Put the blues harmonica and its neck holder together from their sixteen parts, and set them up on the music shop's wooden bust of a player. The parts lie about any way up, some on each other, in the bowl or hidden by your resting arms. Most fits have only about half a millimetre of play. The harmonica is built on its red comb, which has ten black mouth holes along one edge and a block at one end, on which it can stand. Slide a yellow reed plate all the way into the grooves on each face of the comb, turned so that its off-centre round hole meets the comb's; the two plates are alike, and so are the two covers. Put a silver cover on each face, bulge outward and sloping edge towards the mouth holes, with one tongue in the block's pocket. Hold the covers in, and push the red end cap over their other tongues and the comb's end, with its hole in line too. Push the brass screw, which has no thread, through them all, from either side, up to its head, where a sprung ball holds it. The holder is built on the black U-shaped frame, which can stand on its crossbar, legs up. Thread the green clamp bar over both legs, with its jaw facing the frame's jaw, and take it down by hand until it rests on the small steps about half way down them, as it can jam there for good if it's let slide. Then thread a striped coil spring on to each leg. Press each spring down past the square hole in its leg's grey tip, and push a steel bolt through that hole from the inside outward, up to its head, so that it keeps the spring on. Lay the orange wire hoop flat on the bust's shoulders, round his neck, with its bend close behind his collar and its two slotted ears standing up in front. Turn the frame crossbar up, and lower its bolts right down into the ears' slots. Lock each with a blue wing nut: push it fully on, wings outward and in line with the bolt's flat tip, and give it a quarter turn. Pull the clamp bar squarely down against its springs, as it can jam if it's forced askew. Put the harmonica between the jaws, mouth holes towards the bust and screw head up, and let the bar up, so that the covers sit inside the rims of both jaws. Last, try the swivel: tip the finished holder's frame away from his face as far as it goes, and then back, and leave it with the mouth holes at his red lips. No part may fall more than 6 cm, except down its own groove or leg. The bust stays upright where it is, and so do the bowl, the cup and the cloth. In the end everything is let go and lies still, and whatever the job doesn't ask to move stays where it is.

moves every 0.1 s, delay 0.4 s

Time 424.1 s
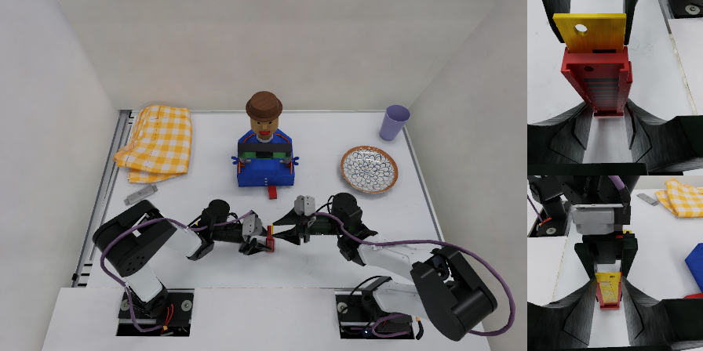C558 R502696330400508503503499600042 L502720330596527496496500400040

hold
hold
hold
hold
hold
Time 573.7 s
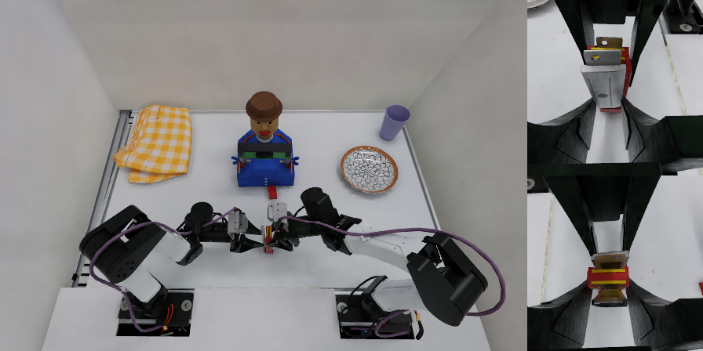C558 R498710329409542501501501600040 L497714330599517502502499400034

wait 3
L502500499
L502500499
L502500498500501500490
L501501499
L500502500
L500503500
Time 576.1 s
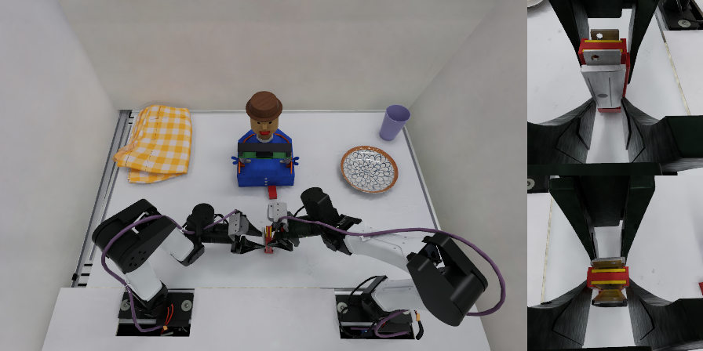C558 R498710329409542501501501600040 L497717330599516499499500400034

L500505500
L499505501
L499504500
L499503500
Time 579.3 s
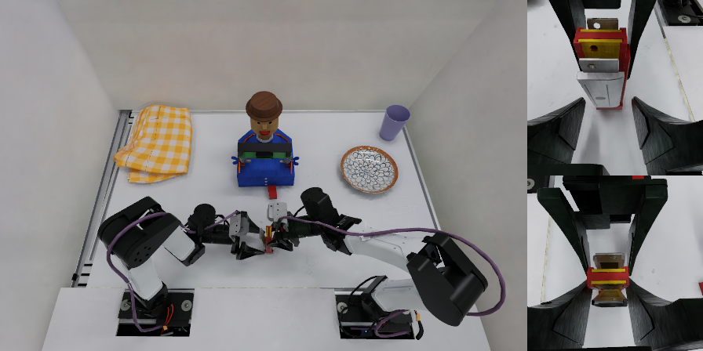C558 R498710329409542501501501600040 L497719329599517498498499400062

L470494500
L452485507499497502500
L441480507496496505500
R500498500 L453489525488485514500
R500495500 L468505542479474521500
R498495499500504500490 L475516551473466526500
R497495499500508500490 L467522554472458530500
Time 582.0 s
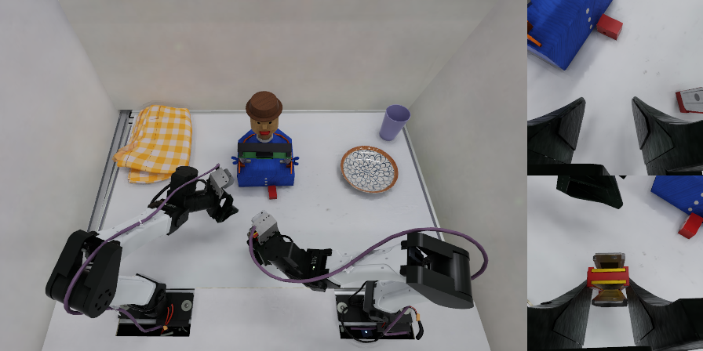C558 R490710329440543567575502566040 L473711359575550543552494415062

R503501503501503499490
R503501503501503499490
R503501502501503499490
R503501502501503499490
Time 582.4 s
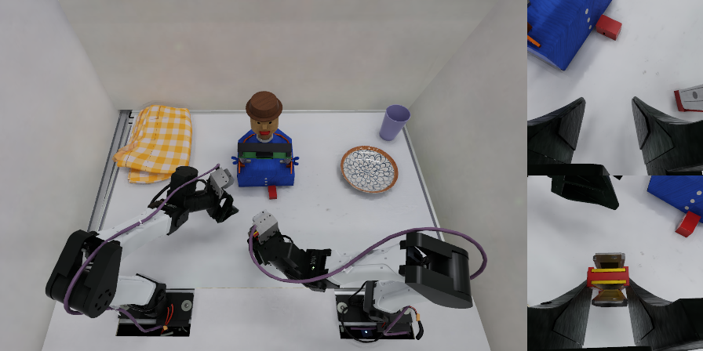C558 R491710329441542569576502565040 L473711359576550542552494415062

R502501502
R502501501
hold
hold
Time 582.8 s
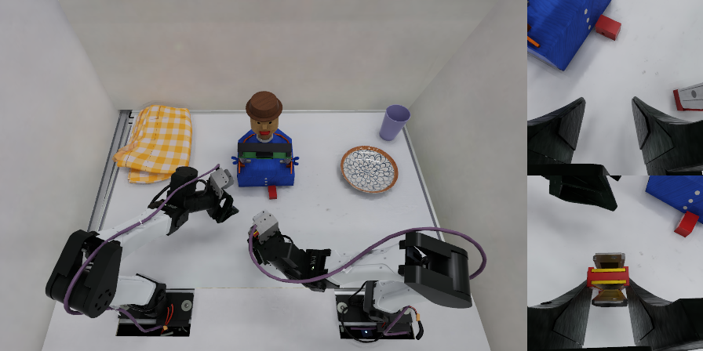C558 R491710329442542570577502563040 L473711359576550542551494414062

hold
hold
hold
R500501499500499499530
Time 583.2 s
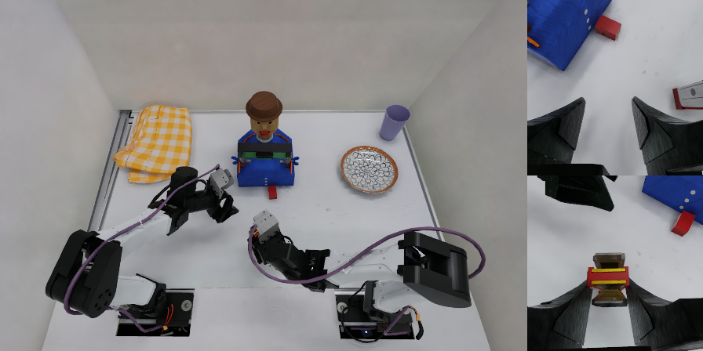C558 R491710330443542571579501562040 L473711359576550542551494414062

R500501499500499499530
R500500499500499499525
R498498499
R497497499
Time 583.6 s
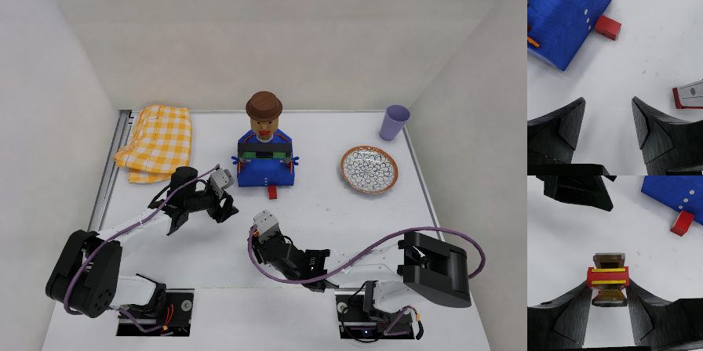C558 R491710330444542571579501562042 L473711359576550542551494414062

R497497499
R497496499
R497497500
R497497500
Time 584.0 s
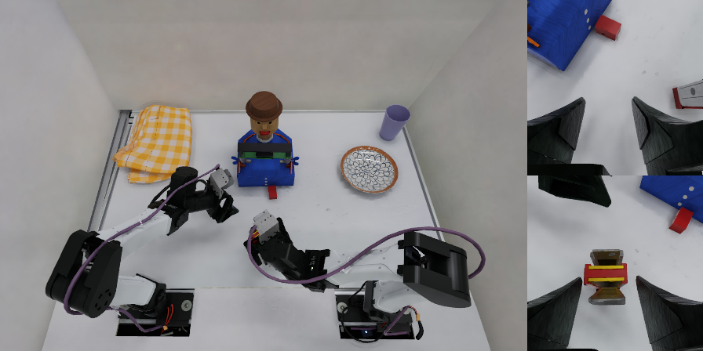C558 R492711330445543571579500562069 L473711359576550542551494414062

R497497500
R498498500
R498498500
R498499500
R498499500
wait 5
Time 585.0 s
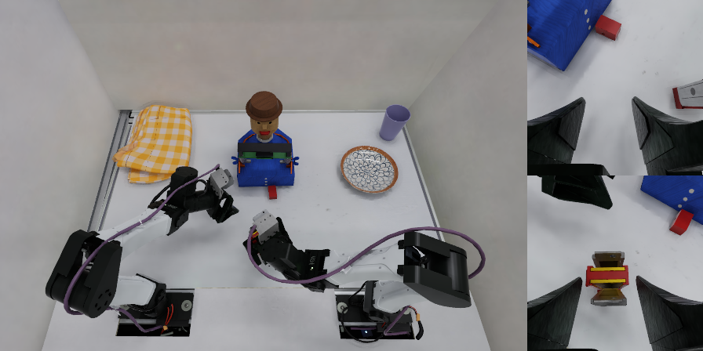C558 R492710330444543571579500562069 L473711359576550542551494414062

hold
hold
R504498496 L500500500500500500493
R507496492 L500500500500500500493
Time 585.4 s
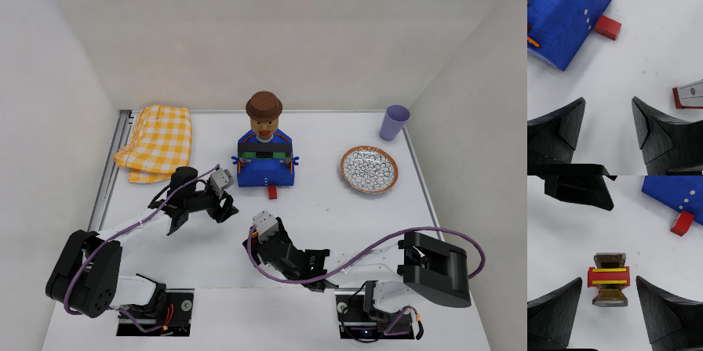C558 R491710330444542571578500562069 L473711359576550542551494414062

R510494489 L500500500500500500495
R514492487
R519494487
R522497488499504498500
R525501488499504496500
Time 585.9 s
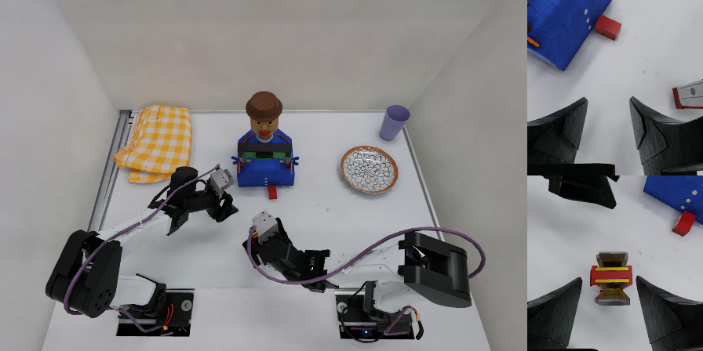C558 R491709329442542570577501563069 L473711359576550542551494414056

R527504489499505495500
R529505487499505495500
R531506486498505494500
R533514487493504492500
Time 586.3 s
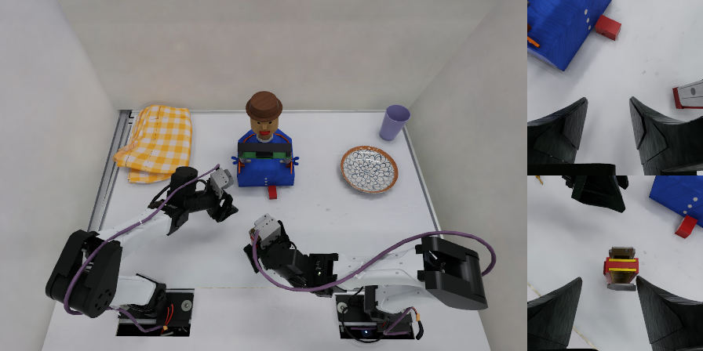C558 R491704324439539569575503566069 L473711359576550542551494414056

R536521490489504490500
R537530492482504487500
R536536490476502486500
R540537488466506485500
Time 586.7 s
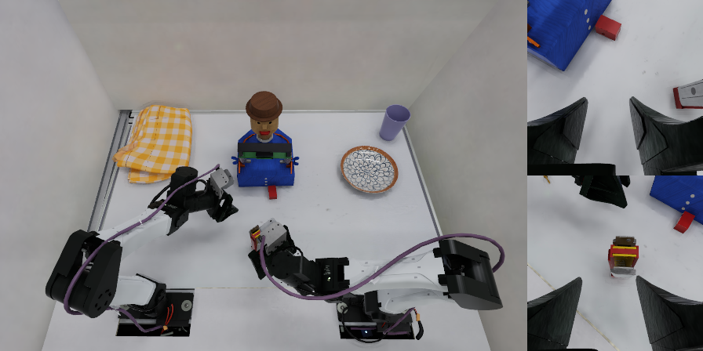C558 R494700319438540568575505566069 L473711359576550542551494414056

R542534485459509485500
R545528484451518486500 L505499504496493502500
R549526483446525486500 L511499509492485504500
R549523483443533486500 L518495515488475505500
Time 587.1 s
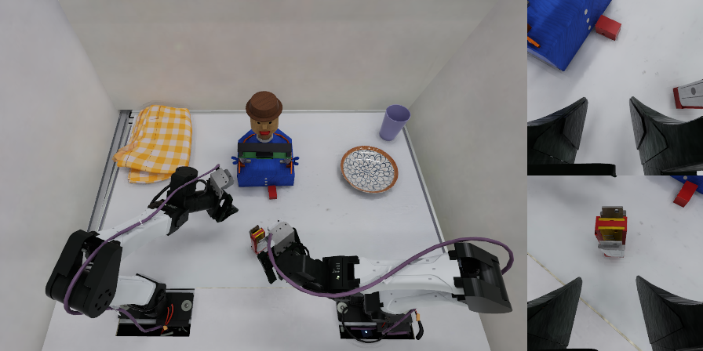C558 R502706317443554562577508564069 L473711359576550542551494414056

R548520482442538487500 L521490523486466506500
R543515481441540488500 L522486528487457506500
R538512482441541489500 L521488527488451506500
R532509485439541493500 L520492522492446505500
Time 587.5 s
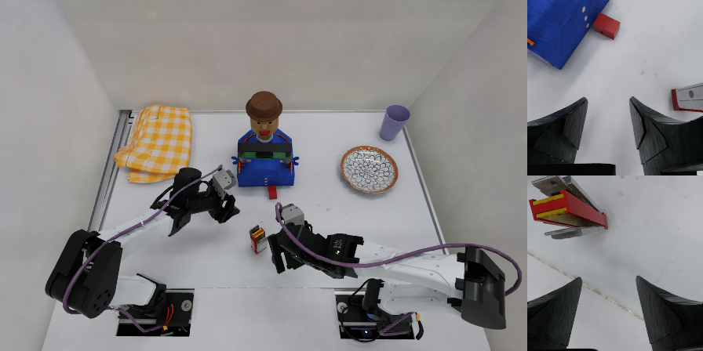C558 R511711318458580543588524541069 L475711358573553543555493417056

R527505487439540496500 L518493521496443504500
R522497494440540504500 L516500521503444505500
R516489500442540511500 L514505522508445505500
R513480507448538517500 L512516524512452506500
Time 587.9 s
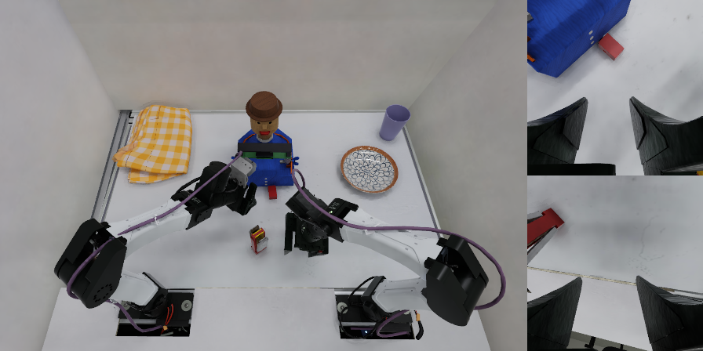C558 R522715320475596511596526489069 L487706362556561556576488436056

R510473511453536521500 L512523526515457506500
R504473501466525517500 L509527526515465506500
R498476490476514512500 L508527526515472505500
R495479481484505507500 L502513520513480503500
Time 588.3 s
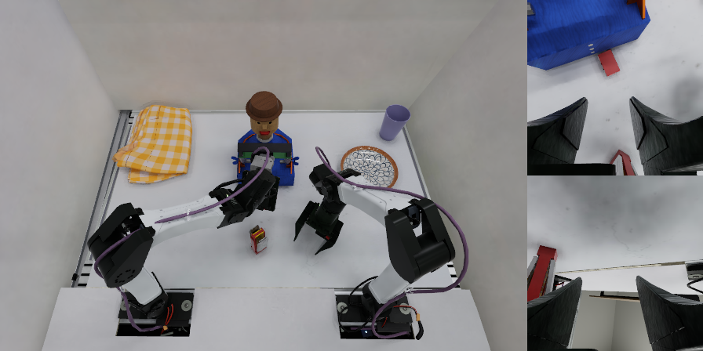C558 R529718327466591474580513441069 L499708364526563573596492473056

R495482480487501504500 L497500515511486502500
R497486482488501503500 L497488512509490500500
R498487482489501502500 L500485511508492499500
R499489484490500501500 L501486509507493499500
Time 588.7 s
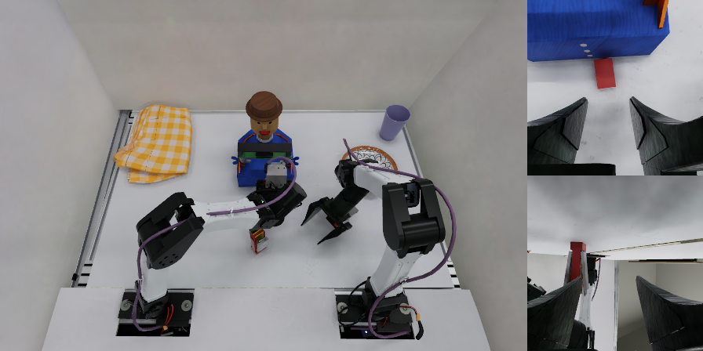C558 R532715333446577466560507420069 L504720369501558581600500498056

R500492486492500500500 L500488508507494500500
R501494489494500499500 L499492506505495501500
R501497493496500499500 L497498503503496502500
R501499495 L496502501501498502500
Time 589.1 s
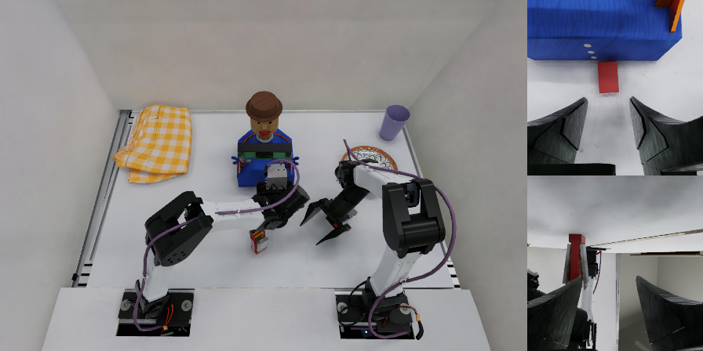C558 R531713332443573463559505419069 L504721370496555583600500504056

R501500497 L496504500
L497504499
L498503498
L498503498
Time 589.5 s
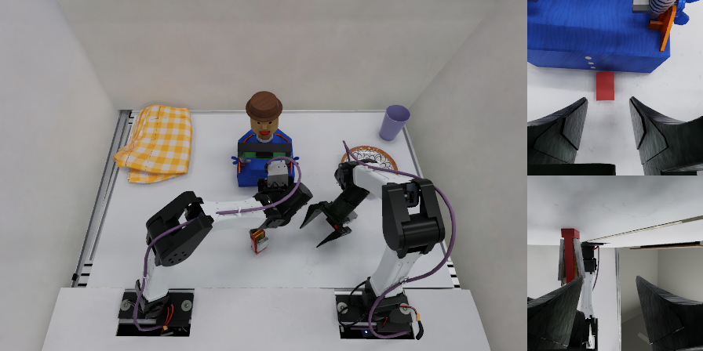C558 R531711329443571459559501419069 L505718373493550586600498509056

L498503498
L499503499
L499502499
L499502499
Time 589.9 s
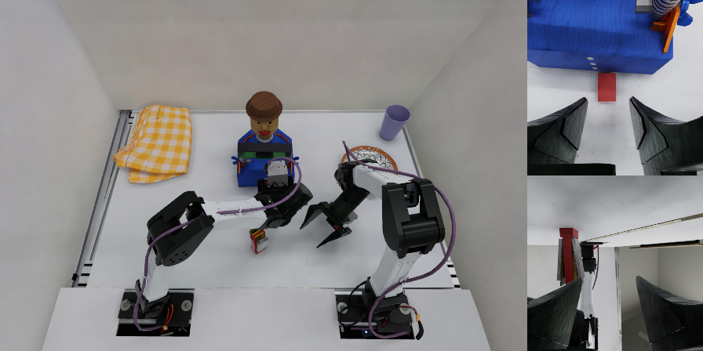C558 R531711329443570458559500419069 L504718373492550586600499510056

L499502499
L499502499
L499502499
L499502499
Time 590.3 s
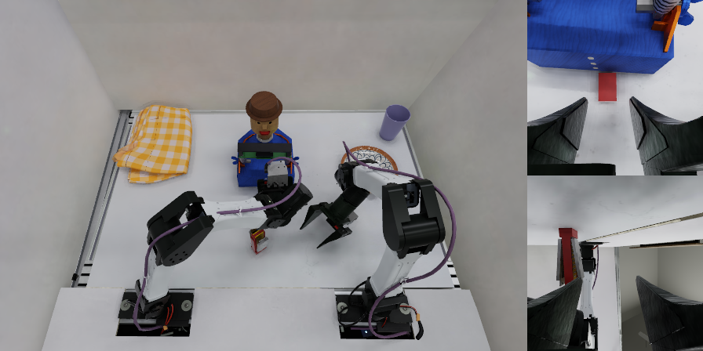C558 R531711329443570458559500419069 L504718373492550586600499510056

L499502499
L499502499
L499502499
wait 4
L499502503501500500500
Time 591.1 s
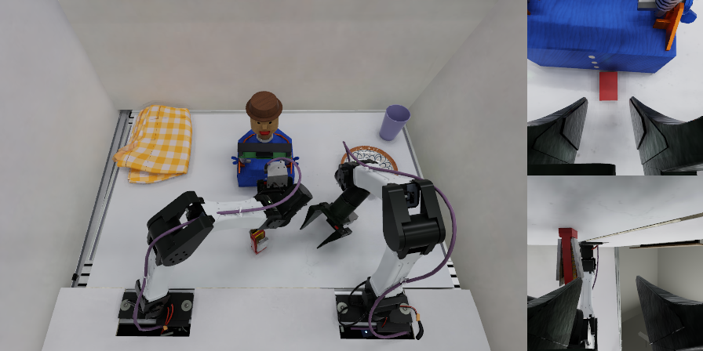C558 R531711328443570458559500419069 L504719372492550586600500510056

L497504506502499500500
L497506508
L499507509
L499508511
L499509511
L499509511
